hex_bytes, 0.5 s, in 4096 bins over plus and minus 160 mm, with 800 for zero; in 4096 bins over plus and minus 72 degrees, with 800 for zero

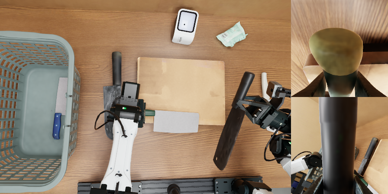R 342 576 45, -90 2 44, 24 85 47, 31. L 49 791 12, 31 95 3, 0 -3 100, 30. Camera 851, 9 99 9, 100 -9 0

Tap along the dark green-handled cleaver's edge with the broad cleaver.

8057F98097FA7F8801FFF800800800800800800FFF
